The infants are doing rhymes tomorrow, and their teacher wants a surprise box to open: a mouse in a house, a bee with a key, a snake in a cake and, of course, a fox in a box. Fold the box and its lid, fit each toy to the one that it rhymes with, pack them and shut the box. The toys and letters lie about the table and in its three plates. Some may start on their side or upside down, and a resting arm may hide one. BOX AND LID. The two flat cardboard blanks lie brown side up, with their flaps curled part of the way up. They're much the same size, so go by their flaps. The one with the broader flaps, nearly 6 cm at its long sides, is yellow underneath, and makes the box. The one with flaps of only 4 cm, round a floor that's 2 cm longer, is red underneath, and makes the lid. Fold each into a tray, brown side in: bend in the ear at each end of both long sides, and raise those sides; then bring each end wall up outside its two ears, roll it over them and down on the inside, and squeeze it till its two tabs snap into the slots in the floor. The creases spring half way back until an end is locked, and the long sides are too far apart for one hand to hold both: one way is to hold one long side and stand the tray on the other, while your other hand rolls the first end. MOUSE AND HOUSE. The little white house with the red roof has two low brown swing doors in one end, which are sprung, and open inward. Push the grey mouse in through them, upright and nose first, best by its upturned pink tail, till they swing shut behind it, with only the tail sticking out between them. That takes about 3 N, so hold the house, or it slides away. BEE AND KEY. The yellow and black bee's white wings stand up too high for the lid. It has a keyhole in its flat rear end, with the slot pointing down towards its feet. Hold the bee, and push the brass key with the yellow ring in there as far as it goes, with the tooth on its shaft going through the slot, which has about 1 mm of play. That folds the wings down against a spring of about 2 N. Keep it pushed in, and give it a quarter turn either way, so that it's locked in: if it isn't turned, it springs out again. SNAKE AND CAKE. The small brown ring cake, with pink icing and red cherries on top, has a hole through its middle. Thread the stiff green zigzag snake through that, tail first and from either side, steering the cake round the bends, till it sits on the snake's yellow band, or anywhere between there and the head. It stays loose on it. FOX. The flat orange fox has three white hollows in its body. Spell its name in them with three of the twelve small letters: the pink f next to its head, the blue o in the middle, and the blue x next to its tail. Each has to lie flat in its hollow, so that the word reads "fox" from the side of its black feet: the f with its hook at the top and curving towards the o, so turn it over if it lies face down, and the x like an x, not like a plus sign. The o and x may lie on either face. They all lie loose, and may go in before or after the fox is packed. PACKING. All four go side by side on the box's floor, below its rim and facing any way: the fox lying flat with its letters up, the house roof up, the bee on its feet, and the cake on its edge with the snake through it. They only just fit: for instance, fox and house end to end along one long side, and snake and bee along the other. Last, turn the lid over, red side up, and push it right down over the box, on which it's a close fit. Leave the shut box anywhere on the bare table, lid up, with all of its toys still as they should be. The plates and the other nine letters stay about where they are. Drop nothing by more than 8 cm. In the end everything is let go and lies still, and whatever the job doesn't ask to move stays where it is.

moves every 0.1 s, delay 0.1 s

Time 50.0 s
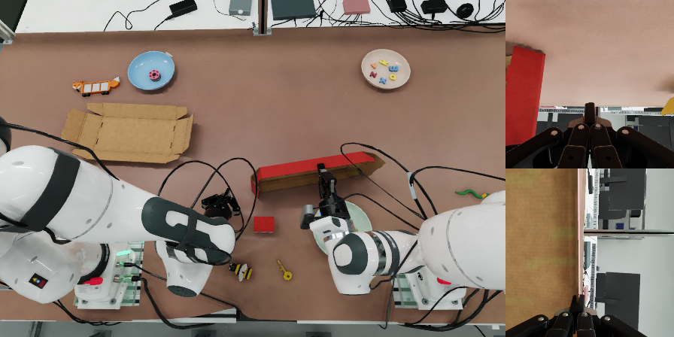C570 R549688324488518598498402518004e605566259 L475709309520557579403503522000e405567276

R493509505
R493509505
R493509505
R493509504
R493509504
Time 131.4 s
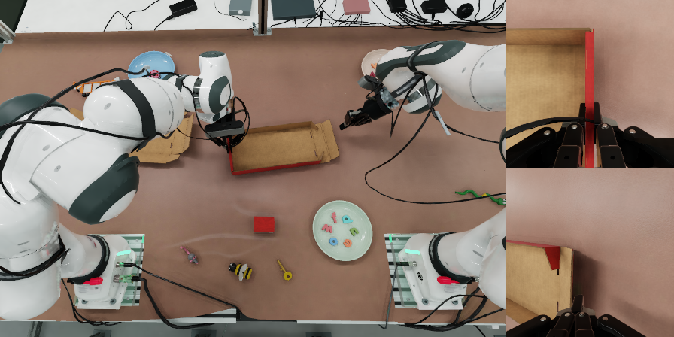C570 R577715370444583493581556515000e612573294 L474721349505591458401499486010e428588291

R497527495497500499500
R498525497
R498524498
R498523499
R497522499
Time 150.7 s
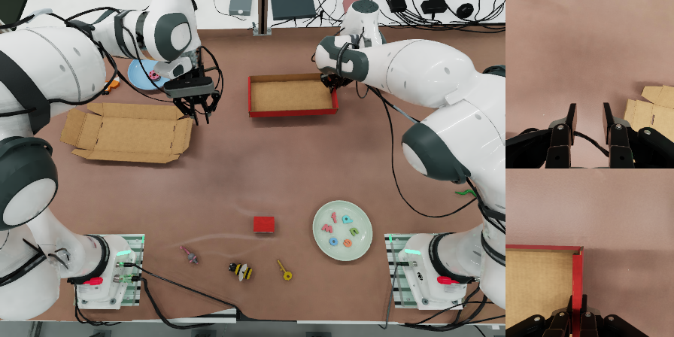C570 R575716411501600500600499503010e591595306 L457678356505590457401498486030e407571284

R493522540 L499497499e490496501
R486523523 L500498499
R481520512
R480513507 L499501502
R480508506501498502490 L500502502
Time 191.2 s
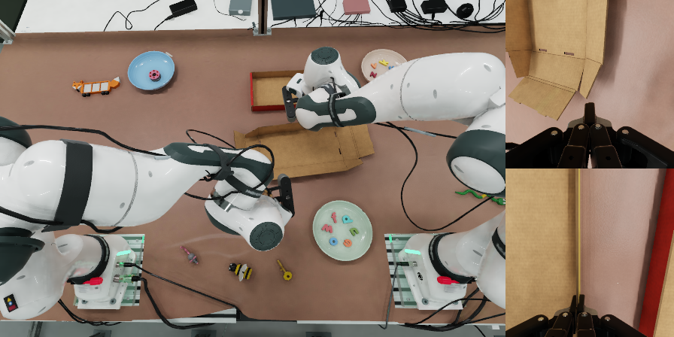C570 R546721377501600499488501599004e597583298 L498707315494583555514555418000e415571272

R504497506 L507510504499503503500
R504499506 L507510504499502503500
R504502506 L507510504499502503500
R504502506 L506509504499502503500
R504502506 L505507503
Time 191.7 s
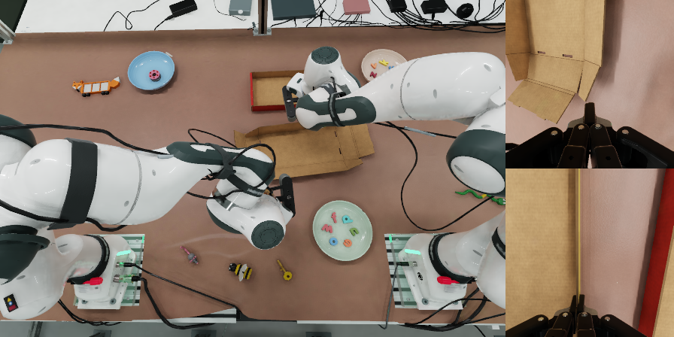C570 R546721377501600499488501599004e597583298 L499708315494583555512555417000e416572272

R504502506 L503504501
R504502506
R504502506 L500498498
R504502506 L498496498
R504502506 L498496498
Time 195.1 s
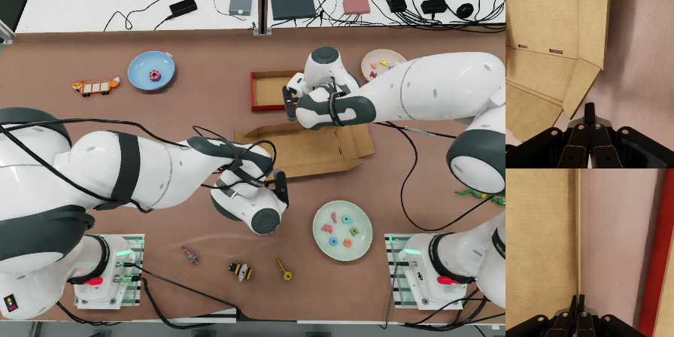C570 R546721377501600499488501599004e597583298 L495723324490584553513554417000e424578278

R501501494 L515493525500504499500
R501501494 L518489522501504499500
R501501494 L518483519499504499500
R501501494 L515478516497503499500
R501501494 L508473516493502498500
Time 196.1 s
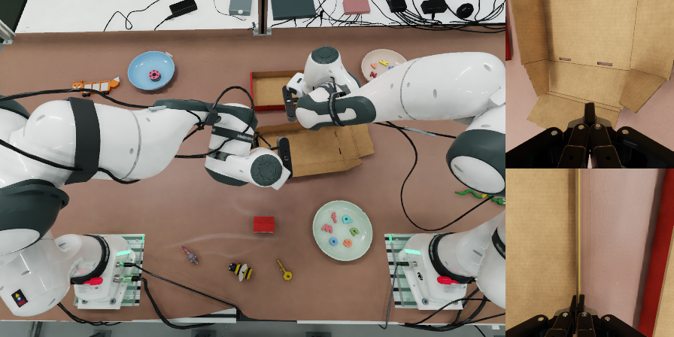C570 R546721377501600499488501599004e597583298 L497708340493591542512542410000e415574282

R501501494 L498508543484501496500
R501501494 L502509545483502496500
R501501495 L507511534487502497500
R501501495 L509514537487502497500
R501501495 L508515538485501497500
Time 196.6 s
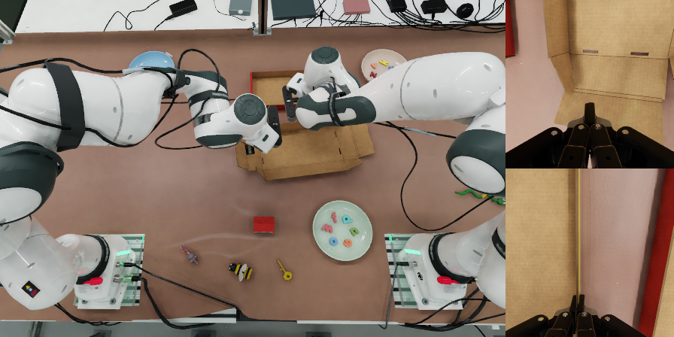C570 R546721377501600499488501599004e597583298 L491706355496597524513525404000e410575291

R501501495 L506515543483501497500
R501501495 L507513538487501498500
R501501495 L506522538487500497500
R501501495 L507532535486500497500
R501501495 L508532528488500498500
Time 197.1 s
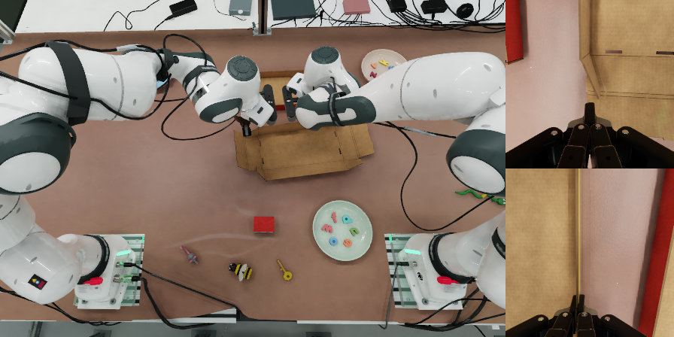C570 R546721377501600499488501599004e597583298 L489708367498600509513509401000e409580301

R501501495 L510539520491500498500
R501501495 L511544511494500498500
R501501495 L513535497496501498500
R501501495 L514525489497501498500
R501501495 L515514486
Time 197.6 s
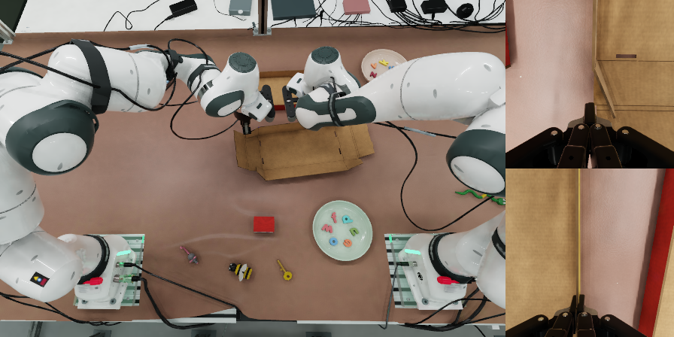C570 R546721377501600499488501599004e597583298 L489719370498600500513501401000e411588309

R501501495 L513508483
R501501495 L513507481
R501501495 L513507479
R501501495 L512505478
R501501495 L512503478501497499500
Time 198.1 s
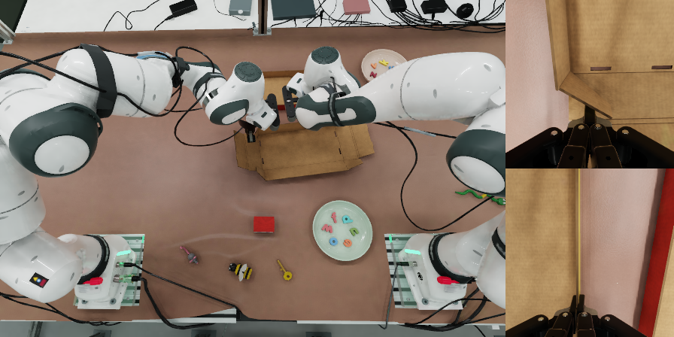C570 R546721377501600499488501599004e597583298 L494721363499600499511499401000e412588308

R501501495 L507487483502497499500
R501501495 L502472487502498499500
R501501495 L498459491502498499500
R501501495 L495465494
R501501495 L483467494501499500500
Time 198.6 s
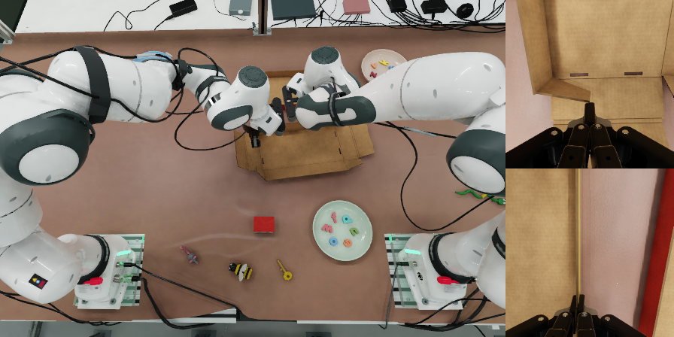C570 R546721377501600499488501599004e597583298 L497714357500600500510500401000e411584304

R501501495 L472471493500500500500
R501501495 L466474493500502500500
R501501495 L469481493500507500500
R501501495 L476487493502511499500
R501501495 L484493492503514499500
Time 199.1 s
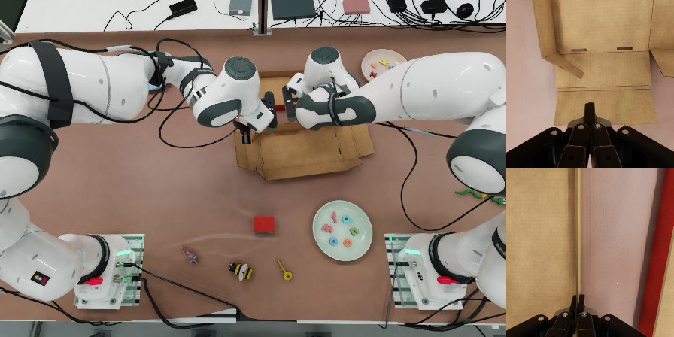C570 R546721377501600499488501599004e597583298 L489704355499600502507502400000e405576297

R501501495 L489496492503516498500
R502496493505500501496 L490498492504520498500
R502491492508500501496 L490497493506523498500
R502486491511500501496 L488496493507525498500
R502481490513500501496 L487495494509527498500
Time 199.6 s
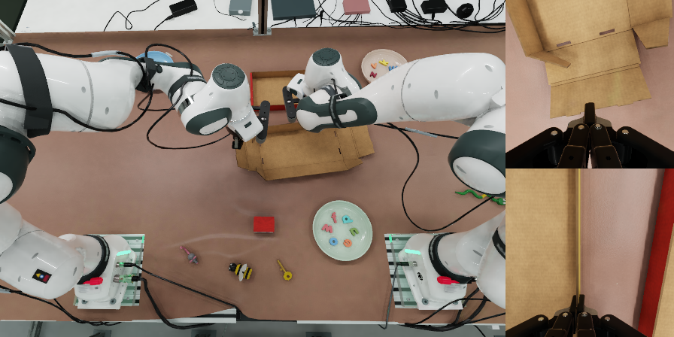C570 R546721377500600500488500599004e597582298 L486702351501600504487505401000e401572292

R504476489514501501496 L485495495510528498500
R506472489514501501496 L485494495510528498500
R508468489513501501496 L485494495510528499500
R509466489513501501496 L485494495510528499500
R509466488513501502496 L486493495510528499500
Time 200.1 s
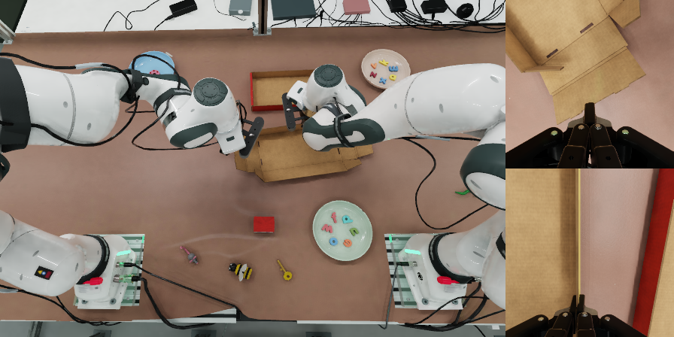C570 R545719375499599516487484598004e598578291 L481701347508599511453514413000e397567285

R509467487513501502496 L487493494510529498500
R509468486512501503496 L487493494510529498500
R509469485512501503496 L487493493510528498500
R508470485512501503496 L488493492509527498500
R508471483511501503496 L489492491509527498500
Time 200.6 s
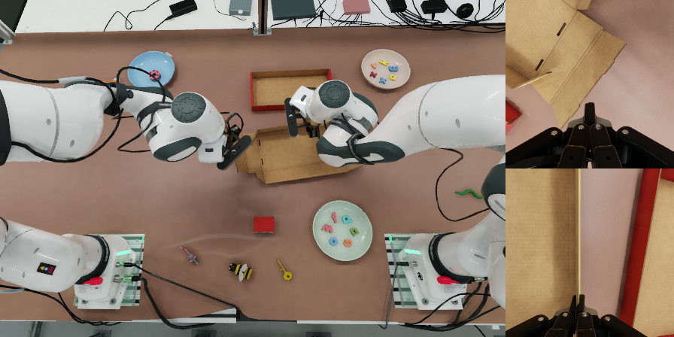C570 R545712373498595532486468594004e599574283 L477700344515597517426523437000e393564279

R507473482511501504496 L490491491509527498500
R506474481510501504496 L490491491509527498500
R506476480510501505496 L490492489510526499500
R506477479509501505496 L490493488512526500500
R505478479509501505496 L491494487513525501500
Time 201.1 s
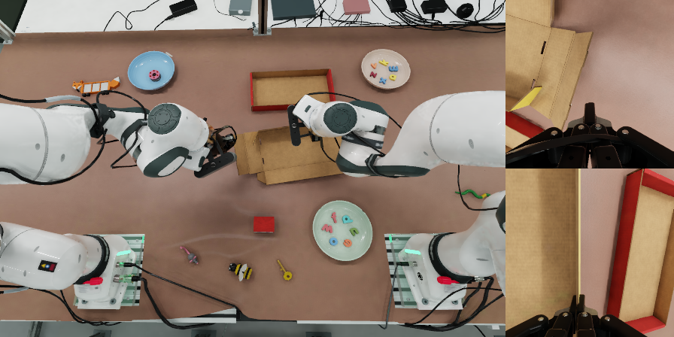C570 R546706370497588547487454588004e600571274 L473699339524595519410529468000e391562271

R505480479509501505496 L493494486514525501500
R505482479509501505496 L497498483516520502500
R505485480509501504496 L500501481518515503500
R505487481510501504496 L501505480521512504500
R504488483511501503496 L500508480523510505500e549514434
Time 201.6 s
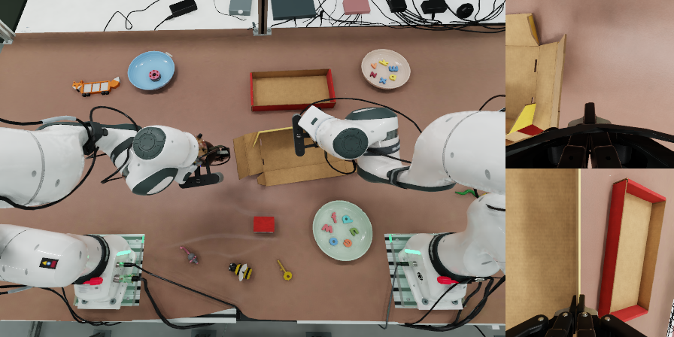C570 R547700365494582556488443582004e600569264 L470699334528592526405530495000e391561265

R505485479515501503496 L498514476527508507500e567528406
R507481476519501503496 L496521472531507510500e578547379
R508477472522500503496 L493525471534504511500e579567357
R509473471525500503496 L490527475537502512500e570588343
R511471471527501503496 L492523484538501512500
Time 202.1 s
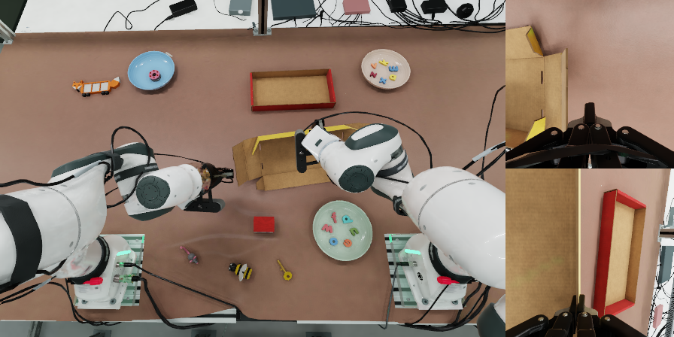C570 R547695355491571570490430570004e591580236 L472703322527585544404525512000e404568241

R512470471527501504496 L500514490538502509500
R513471470527501505496 L511506489536504505500
R514473469525501506496 L516505483533505504500
R514480477518501505496 L518502485523504501500
R515484479516502504496 L520500489514503499500
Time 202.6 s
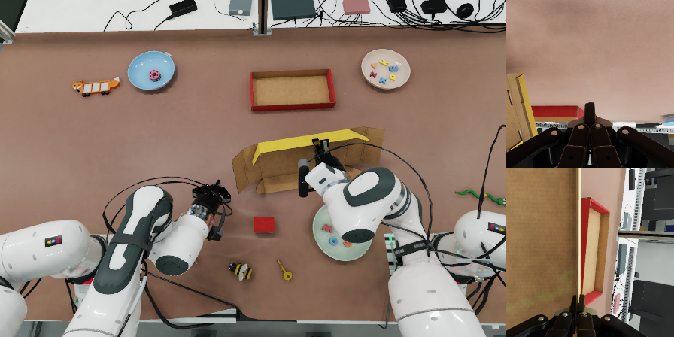C570 R547689344489546588491411545004e592606201 L467710317517564575402503519000e412599197

R514490482513501504496 L519500493506502498500
R514493486509502504496 L516503494
R511494484507502504496e537351602 L514506492498501498500
R504498484502501505496e539333637 L514507491497501497500
R499504479498500506496e534350632 L512507492497501498500
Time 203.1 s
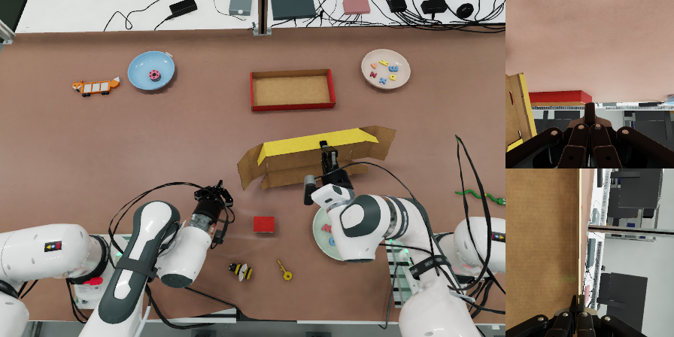C570 R552683341490524597491403523004e601606196 L469709316518555581402501522000e407611188

R498510476496500507496e529380618 L508507493
R499515476495500507496 L503506495
R501516478496499506496 L500505496
R502512483499499504496e505474543 L499503497
R503507487503498503496e501485530 L499502497
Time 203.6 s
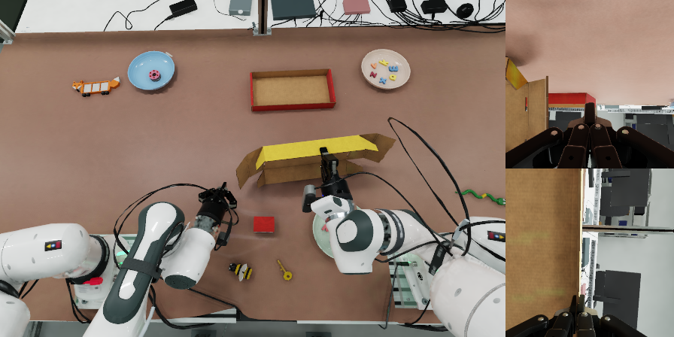C570 R551683335490520597496402520004e608575221 L472710315520556580402503522000e408611188

R503506489502498503496 L499501498
R504507493 L498501498
R504507496497499502496e504485528 L498501499
R504507497496499502496e504485528 L497501499
R504507497496500502496 L497501499
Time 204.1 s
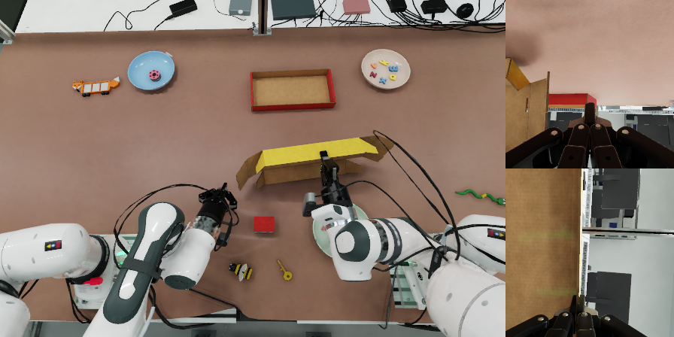C570 R551683332489514598496401513004e607575222 L473710314520556580403503522000e408611189

R504507498495500502496 L497501500
R504507498495500502496 L498500500
R503507497495500502496
R503506496496500502496
R502506496497500501496
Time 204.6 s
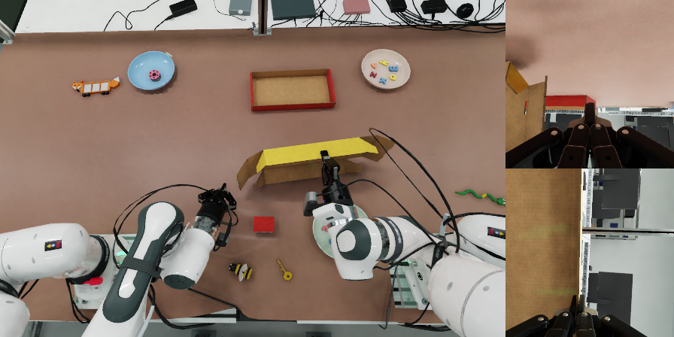C570 R551683333488515598497401515004e607572227 L472711314520557580403503522000e408610189

R501504496
R500502498
hold
hold
hold
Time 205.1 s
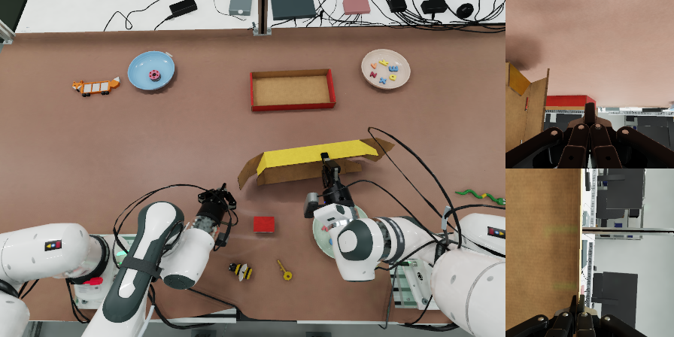C570 R552685332488517598497402517004e608571230 L472711314520557580403503522000e408610189

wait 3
R499505502
R499509504
R499509504e487503508
R498511506e484504510
R496510507
R495508507
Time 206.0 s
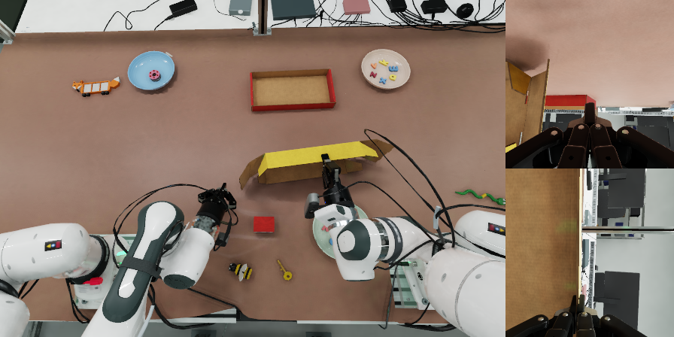C570 R553687332488518598498402518004e605571230 L472710314520557580403503522000e408610189

R494506506e487504508
R494506504e487505506
R495507503
R496508503
R496508502
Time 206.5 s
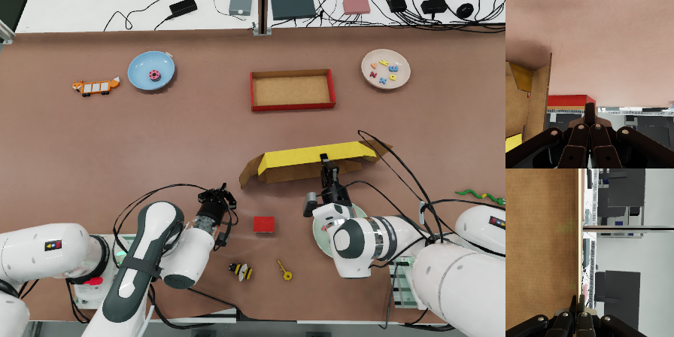C570 R553690333489517598499401517004e601573233 L472710314520557580403503522000e408610189

R496508501
R496507501
R496507500
R496507500
R496507500
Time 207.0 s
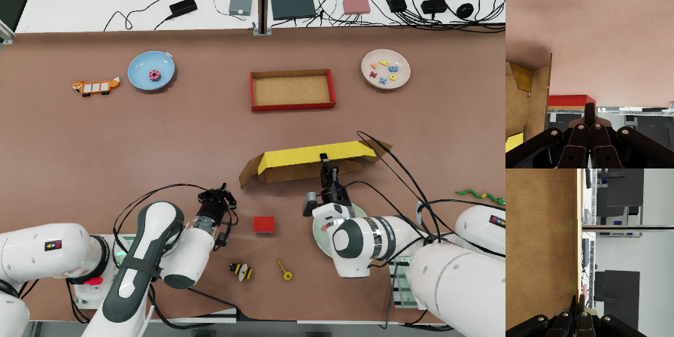C570 R552690334489517598499401517004e600573233 L472710314520557580403503522000e408610189

R496507500
R497506500
R497505499
R497505499
R497504498
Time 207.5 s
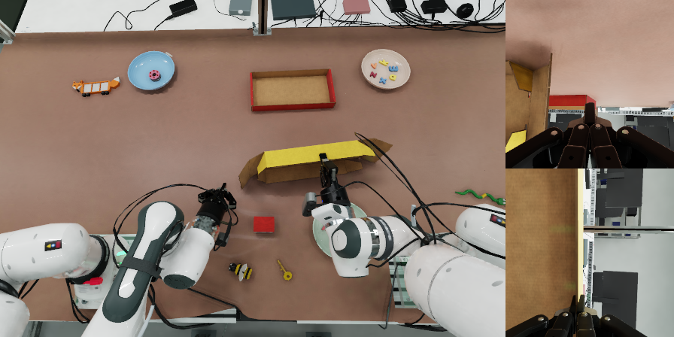C570 R552691334489515598498401515004e599574232 L472710314520557580403503522000e408610189

R497504498
R497504498
R497504498
R497504498
R497504498
R497504498
R497504498
R497504498
R497504498 L500501512501503499500
R497504498 L500501524501506499500
R497504498 L500502537501508499500
R497504498 L498503548502509500500
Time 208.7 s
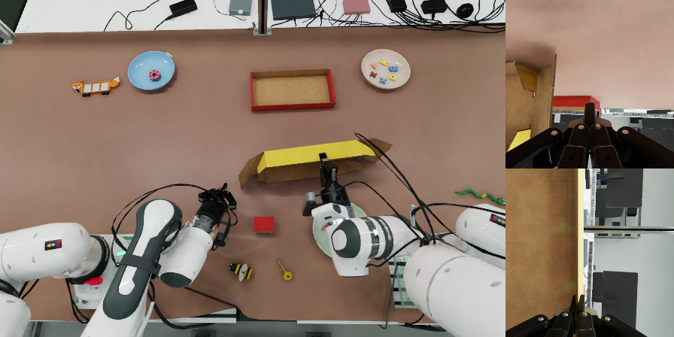C570 R552691334489515598498401515004e598575232 L473710315524558578404505526000e411611190

R497504498 L499504553503510501500
R497504498 L500506553504511502500
R497504498 L511505538505511502500
R497504498 L523505523505511502500
R497504497 L535504507505510501500
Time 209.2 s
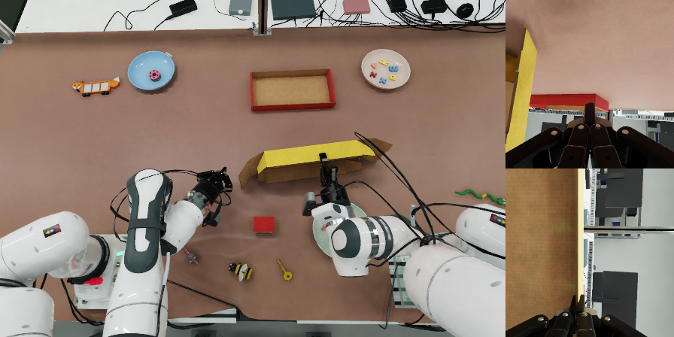C570 R552691334489515598498401515004e598575232 L472710329533559574407507536000e429617200

R497504497 L541502497504510500500
R497504497 L540500493504509499500
R497504497 L536499493504508499500
R497504497 L531499492504506499500
R497504497 L528498490504505499500
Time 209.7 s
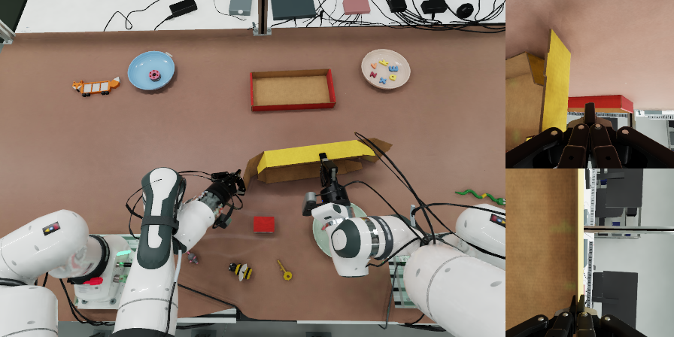C570 R552691334489515598498401515004e598575232 L484711326540558571411506545000e431618203

R497504497 L525498489504504499500
R497504497 L523498488504504499500
R497504497 L519498491504503499532
R497504497 L515498494504503499532
R497504497 L512499502504502500540
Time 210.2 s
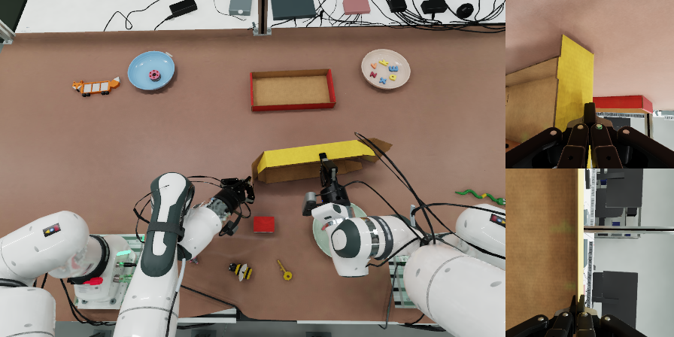C570 R552691334489515598498401515004e598575232 L493711320546558567415507552007e430618201

R497504497 L512499509504502500540
R497504497 L517499512504502499536
R497504497 L522500514503501499523
R497504497 L527500516503501499511
R497504497 L528501517503500500500
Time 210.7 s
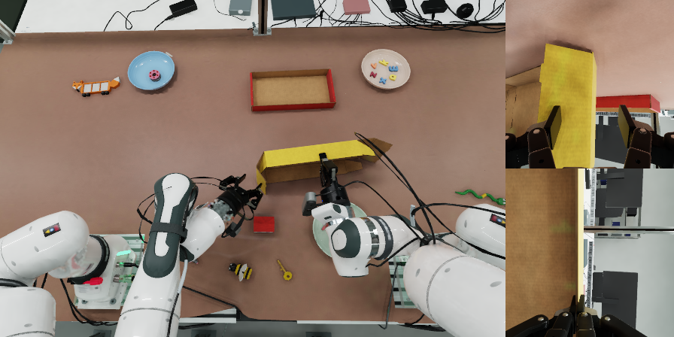C570 R552691334489515598498401515004e598575232 L497710319548557566416507554061e430618201

R498504497 L527502517503500500500
R497504497 L526503516503499501500
R498504497 L519503514503499501500
R498504497 L517504513503499501500
R498504497 L515505513
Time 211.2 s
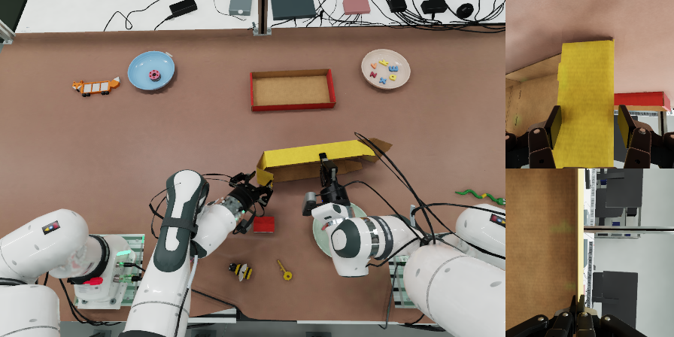C570 R552691334489515598498401515004e598575232 L505709321549556567416508554061e433618204

R498504497 L514505513503500501500
R497504497 L511505513503500502500
R498504497 L512506512503500502500
R498504497 L514506512503500502500
R498504497 L517506512
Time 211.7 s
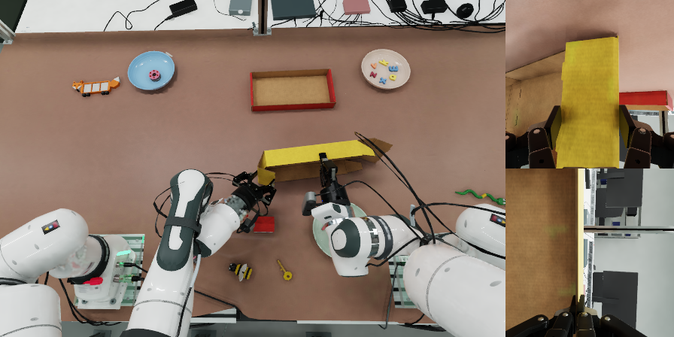C570 R552691334489515598498401515004e598575232 L507709322548556567416508554061e434618205

R498504497 L518506512
R498504497 L514506511
R498504497 L511506510
R498504497 L508507509
R498504497 L507507509
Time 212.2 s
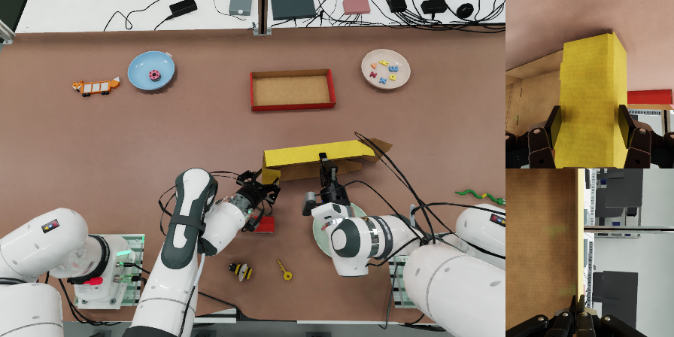C570 R552691335489515598498401515004e598575232 L510709323548556567416508554061e435618206

R498504497 L507507509
R498504497 L506506508
R498504497 L505505506
R498504497 L503503504
R498504497 L501501502
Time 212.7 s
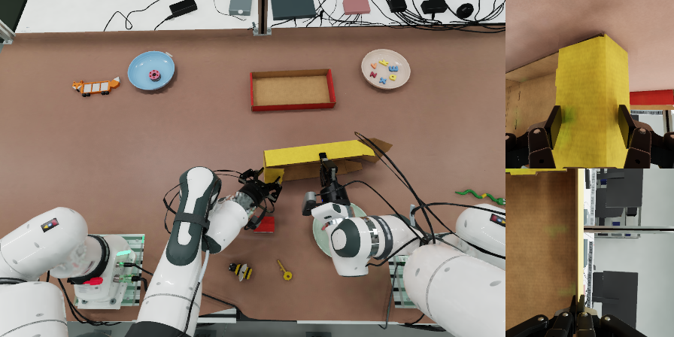C570 R552691335489515598498401515004e598575232 L512711325547556568416505554061e436619208

R498504496
R498504496 L500498499
R498504496 L500497498
R498504496 L500497498
R498504496 L500497498
R498504496 L500497498
R498504496 L500497498
R498504496 L500497498
R498504496 L500497498
R498504496 L499498500499495499492
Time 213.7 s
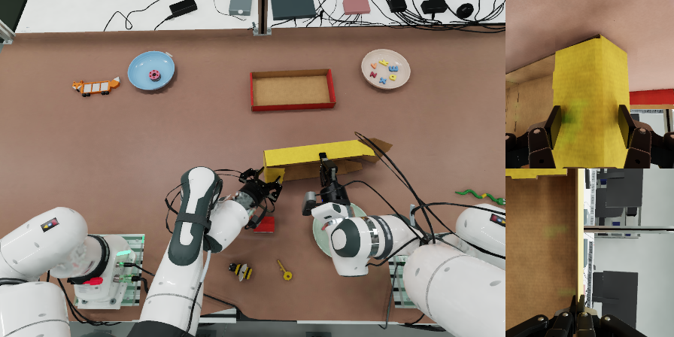C570 R552691335489515598498401515004e598575232 L512711325547556568416504555061e437621208

R498504496 L499498502499490500492
R498504496 L498499504499486500489
R497503496 L501499502499484501500
R497504496 L500499503498483501494
R497503496 L501499503498483501500
